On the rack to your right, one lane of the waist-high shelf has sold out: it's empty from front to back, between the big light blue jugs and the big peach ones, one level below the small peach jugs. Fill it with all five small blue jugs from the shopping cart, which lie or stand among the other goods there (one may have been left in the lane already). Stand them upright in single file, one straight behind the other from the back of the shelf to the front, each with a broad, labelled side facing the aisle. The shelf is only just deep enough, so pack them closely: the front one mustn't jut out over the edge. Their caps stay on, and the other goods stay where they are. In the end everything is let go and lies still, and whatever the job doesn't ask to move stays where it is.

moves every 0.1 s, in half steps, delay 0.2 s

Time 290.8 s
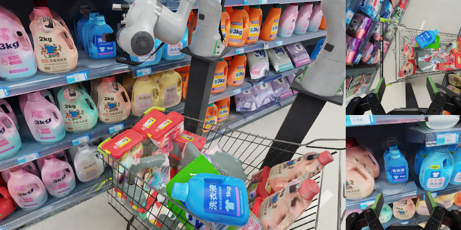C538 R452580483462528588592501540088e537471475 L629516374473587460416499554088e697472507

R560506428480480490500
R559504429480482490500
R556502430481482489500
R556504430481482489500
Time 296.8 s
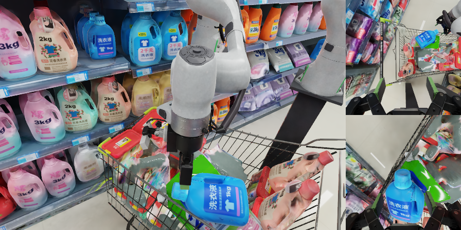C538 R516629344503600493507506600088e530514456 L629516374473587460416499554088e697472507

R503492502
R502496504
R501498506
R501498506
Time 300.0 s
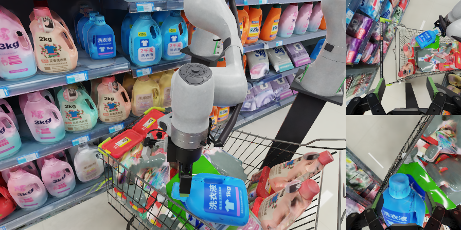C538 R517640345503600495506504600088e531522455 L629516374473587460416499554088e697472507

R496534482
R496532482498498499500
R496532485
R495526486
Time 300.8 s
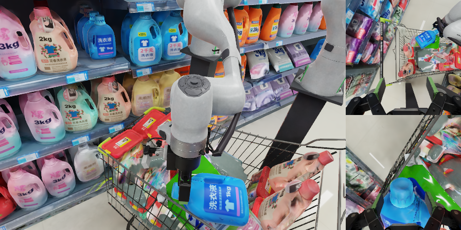C538 R517645343503600494507506600088e532530455 L629516374473587460416499554088e697472507

R495508489
R496500485
R496492482
R498486486
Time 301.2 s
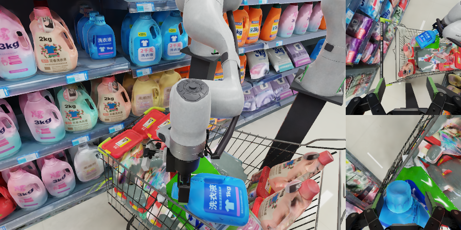C538 R517648344504600496506504600088e532532455 L629516374473587460416499554088e697472507

R499488492
R502492497
R503496502
R503500502
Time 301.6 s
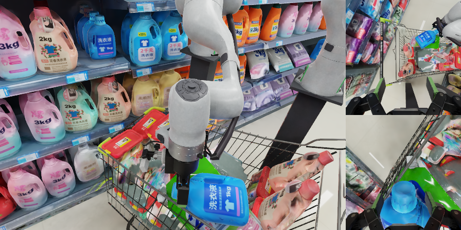C538 R516646342503600494506506600088e532534455 L629516374473587460416499554088e697472507

R502500504
R499500504
R499500504
R499500504
R499500504
R499500504
R499500504
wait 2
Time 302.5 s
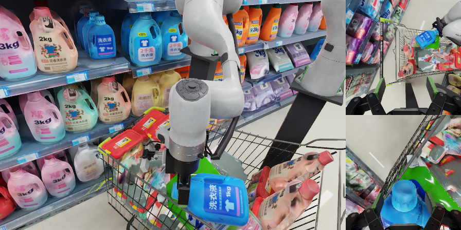C538 R517647342504600494506505600088e532534455 L629516374473587460416499554088e697472507

hold
R500496500
R500496500
R500496500499500502460
R498496499499500502460
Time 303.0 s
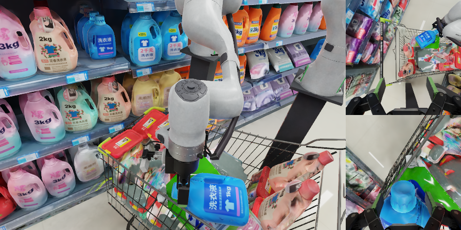C538 R517647343504600495506505600088e532534455 L629516374473587460416499554088e697472507

R498498499500500500460
R497498500500500500460
R497500500500500500460
R497502500500500500460
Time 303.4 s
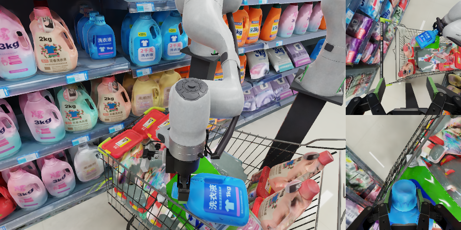C538 R517646343504600494506506600054e532533455 L629516374473587460416499554088e697472507

R497502500500500500460
hold
R503472500501500508490
R507442500502500514490
R517400500505502524490
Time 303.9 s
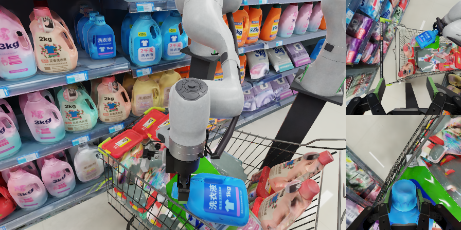C538 R517646343504600494506506600054e532531455 L629516374473587460416499554088e697472507

R527364500505502534490
R540340499508502540490
R549332501508504543490
R558336502507506545490
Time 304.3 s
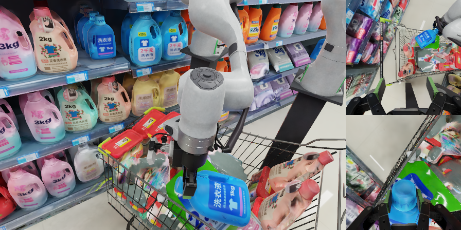C538 R521634342495600495504505600054e537521454 L629516374473587460416499554088e697472507

R560346502506506546490
R566358501506504546490
R571366497504502545490
R581370495504502542490
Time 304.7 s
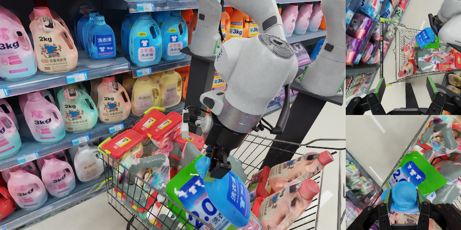C538 R533614342477597500505501600054e548508455 L629516374473587460416499554088e697472507

R589370490502504541490
R561372518500510537490
R536374539496516536490
R491392553493518530490
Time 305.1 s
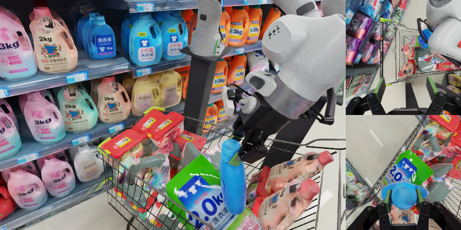C538 R547601346462592506506496600053e559503457 L629516374473587460416499554088e697472507

R453408567495518524490
R430422575494518518490
R422432577494518515490
R426438575492516514490
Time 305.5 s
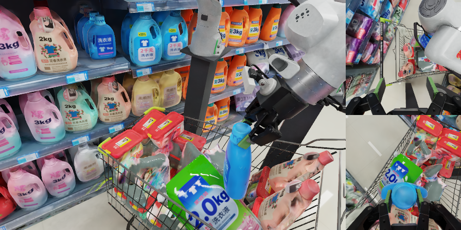C538 R546595356455589511514495599053e563494460 L629516374473587460416499554088e697472507

R435440572491516513490
R441440568491514513490
R443438565491514513490
R441436564491514513490
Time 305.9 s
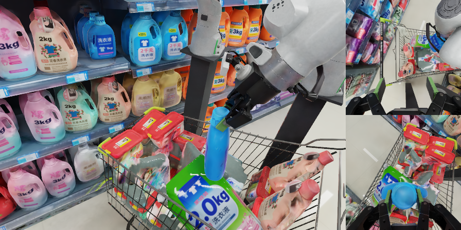C538 R535594369454587516523494597053e560483466 L629516374473587460416499554088e697472507

R439436560489514512490
R436436557489514512490
R434436556489514512490
R434436556489514512490
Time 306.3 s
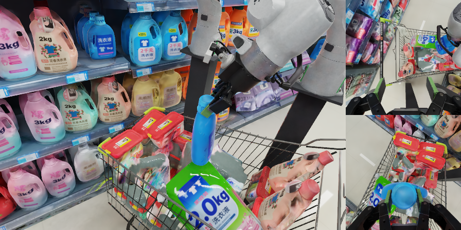C538 R527593382453586521531494595053e558475472 L629516374473587460416499554088e697472507

R434436556489514512490
R436436554489514512490
R435436552489514512490
R433436551489514512490
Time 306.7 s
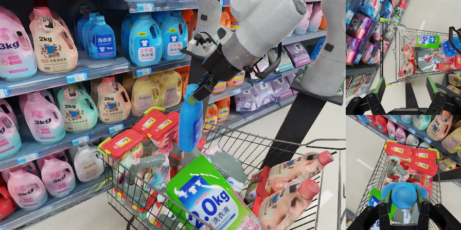C538 R518592395454585525538494592053e555468477 L629516374473587460416499554088e697472507

R433438548489514512490
R432438549491514513490
R430438548491512513490
R431438547491512513490
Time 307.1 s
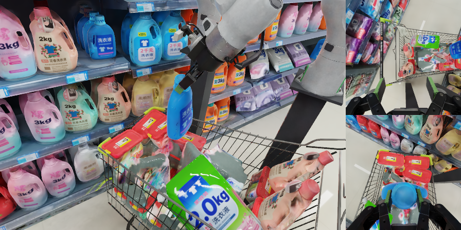C538 R510590407454584529546494589053e553463483 L629516374473587460416499554088e697472507

R430438545489514512490
R430438545489514512490
R427436546489514512490
R427436546491514513490
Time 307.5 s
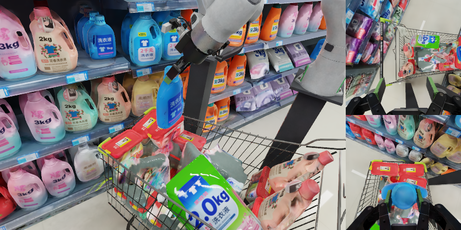C538 R502590420455583534552493585053e550459488 L629516374473587460416499554088e697472507

R425436545491514513490
R425438545491514513490
R424438543491514513490
R424438543491514513490
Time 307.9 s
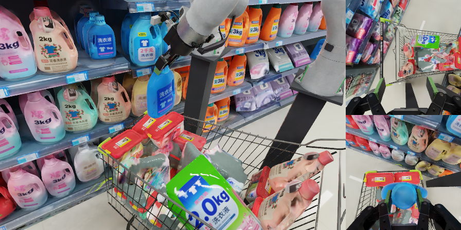C538 R493588432457582538559493581053e547456494 L629516374473587460416499554088e697472507

R422438542491514513490
R421438544491514513490
R419440543491514513490
R418440544491514513490
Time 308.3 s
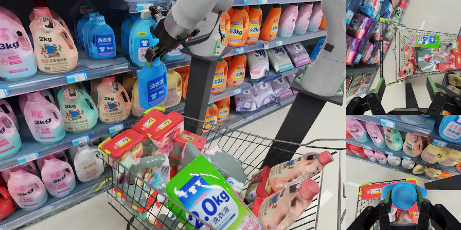C538 R485587444459581543565493576053e544453499 L629516374473587460416499554088e697472507

R417440543489514515490
R415438545491514516490
R415438545491514516490
R414438544492514514490
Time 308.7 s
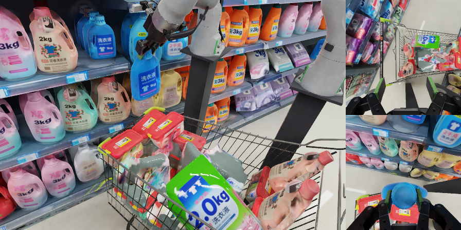C538 R477586456462580546571493570053e541451503 L629516374473587460416499554088e697472507

R414438544492514514490
R411440544492514514490
R408440544494514515490
R407440546494514515490
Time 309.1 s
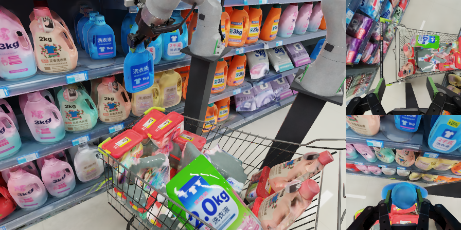C538 R469585468465579550576493565053e538450508 L629516374473587460416499554088e697472507

R406438548494514515490
R403438548494514515490
R404438546495512516490
R408438542497512515490
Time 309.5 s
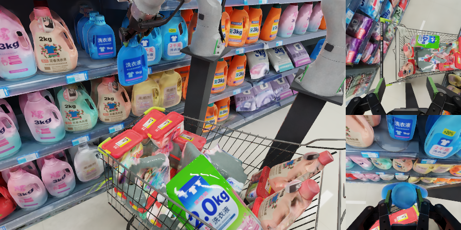C538 R461585479468579553581494558053e536450511 L629516374473587460416499554088e697472507

R418440527497508515490
R423442518495506514490
R426442510495504514490
R428442507496502512490
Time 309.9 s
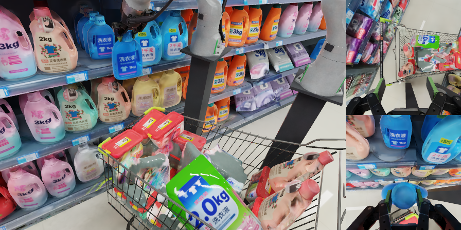C538 R455584489471578556585494552053e534449513 L629516374473587460416499554088e697472507

R430440504498500513490
R433440501498500513490
R434440499498500513490
R434442496498500513490
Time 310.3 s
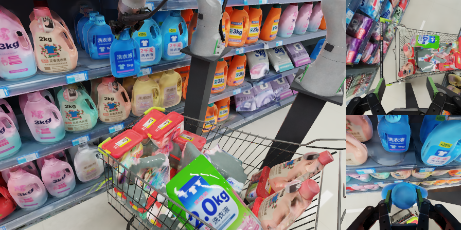C538 R453584493473578556587495550053e533449514 L629516374473587460416499554088e697472507

R434440496498500513490
R432440495498498513490
R433440493498498513490
R437442488498498513490
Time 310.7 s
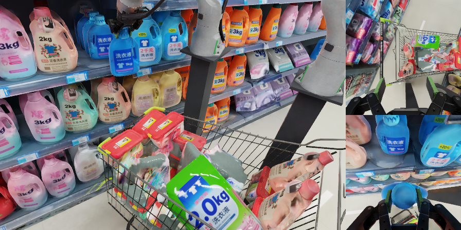C538 R451584495474578557588495548053e533449514 L629516374473587460416499554088e697472507

R439442485498496513490
R441442482498496513490
R443442480498496513490
R443442480498496513490
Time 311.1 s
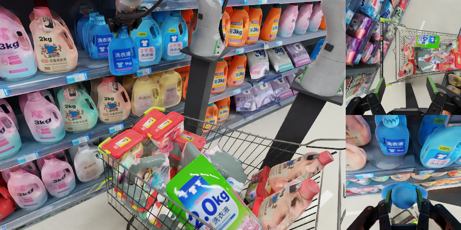C538 R451584496474578557588495548053e533449515 L629516374473587460416499554088e697472507

R443442480498496513490
R449446482499498512490
R462456487499500509490
R482474494
R498490499
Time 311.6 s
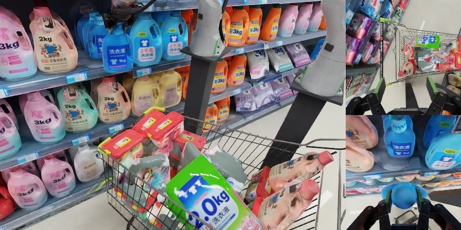C538 R444577494469577555587500549053e533449516 L629516374473587460416499554088e697472507

R507502500
R508508499
R507508498
R504508498
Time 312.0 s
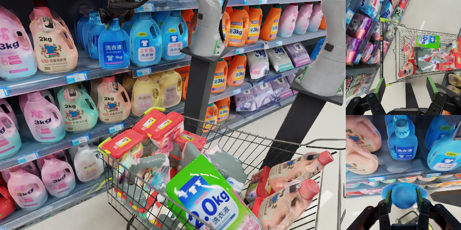C538 R443575494468577556587501549053e533448517 L629516374473587460416499554088e697472507

R502508501
R500506503
R499506502
R497504500
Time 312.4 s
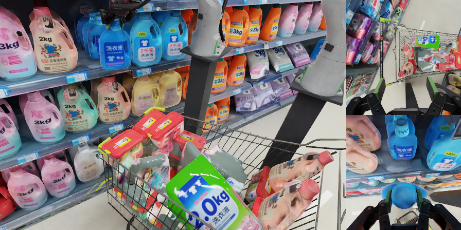C538 R444576494468577556587500549053e533448517 L629516374473587460416499554088e697472507

R497504500
R496502499
R481504526514498508490
R465506551527494517490
R453506575540492524490
R448508588544494527490
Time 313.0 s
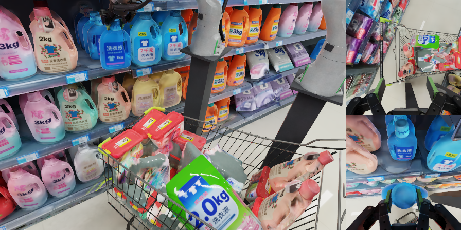C538 R442576496466574558586500551053e533449515 L629516374473587460416499554088e697472507

R447510590548494530490
R445508589548492530490
R445506586546492531490
R449504584545494530490
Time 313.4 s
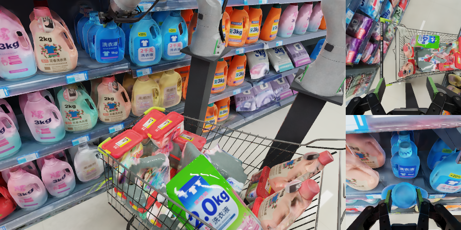C538 R434576509454555570583500555053e531452508 L629516374473587460416499554088e697472507

R462502566535496523490
R465502558530498520490
R467496552526498519490
R466492550524498518490
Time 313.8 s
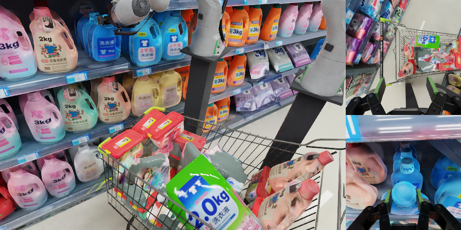C538 R429578518446537576581500558053e528457498 L629516374473587460416499554088e697472507

R467492548523500516490
R474492543519502514490
R477492538518502513490
R480492535516502512490
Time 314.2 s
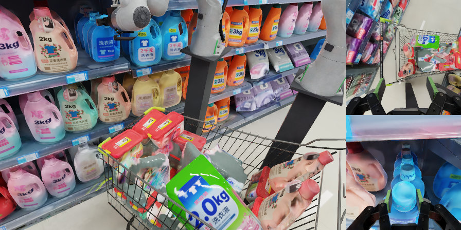C538 R426578523442527577580500560053e526461492 L629516374473587460416499554088e697472507

R481492536515502511490
R483492537513502509490
R482492539513502509490e497528463
R485490538513502509490e499528464
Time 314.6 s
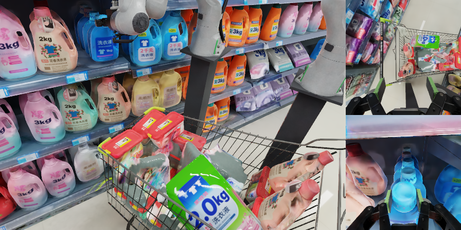C538 R424579525441523578580500560053e525463489 L629516374473587460416499554088e697472507

R486492532511502508490
R491492523510502507490
R494492518508502506490
R495492516508502506490
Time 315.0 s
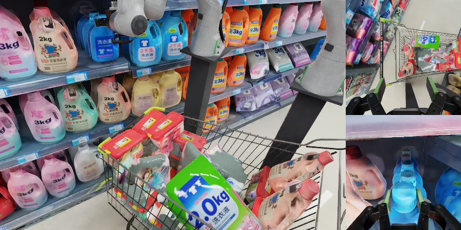C538 R422579528441520579580500560053e524465487 L629516374473587460416499554088e697472507

R497492518506502505490
R498492516506502505490
R501494513
R501496508
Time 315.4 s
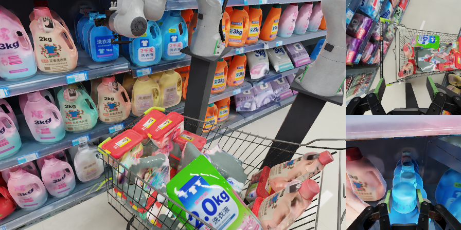C538 R422578529441517579580501560053e524466485 L629516374473587460416499554088e697472507

R501496506
R500496503
R500496503
hold
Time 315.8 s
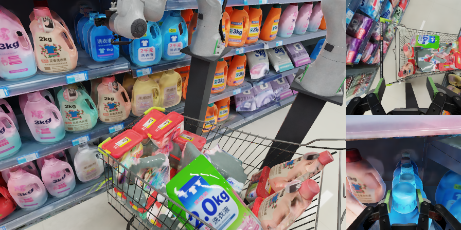C538 R421578529441515579580500560053e525467484 L629516374473587460416499554088e697472507

R502508501
R502516501
R502522501
R502524501
R501530498
R502534497
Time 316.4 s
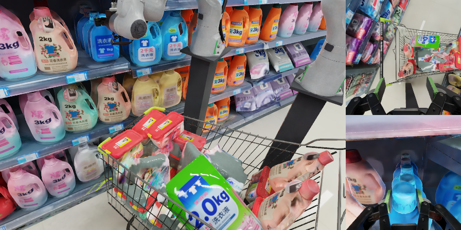C538 R421578530441514579580501560053e524468483 L629516374473587460416499554088e697472507

R502536497e498528472
R504534498e499522477
R506528499
R506520499
